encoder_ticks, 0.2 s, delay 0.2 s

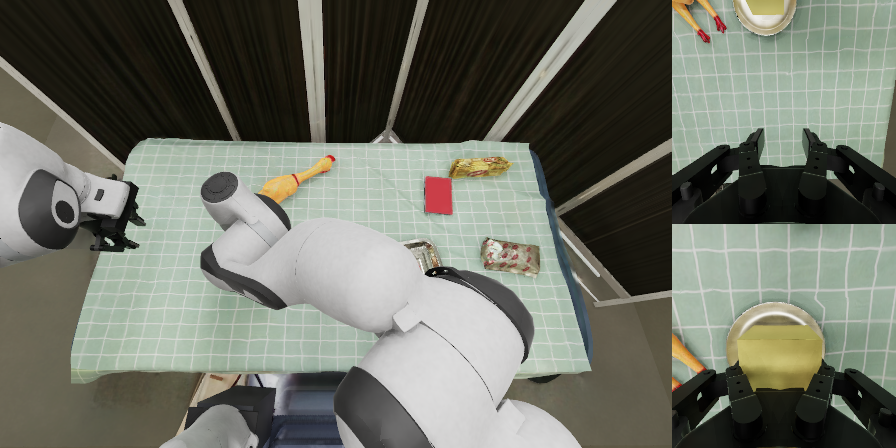R joints 28 38 18 -101 -15 136 97, 468 217 60, -1 1 -100, -100 -4 1, 58. L joints 7 -8 18 -137 3 129 67, 429 455 222, -1 -1 -100, -100 -2 1, 44. Camera 228 -4 853, 37 1 -93, 6 -100 1
2365,2483,2258,901,1877,3597,3146,58,2127,1961,2255,489,2082,3517,2812,44

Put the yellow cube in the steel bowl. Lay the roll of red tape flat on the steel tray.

2368,2509,2257,921,1850,3604,3181,17,2128,1953,2255,483,2083,3518,2811,44
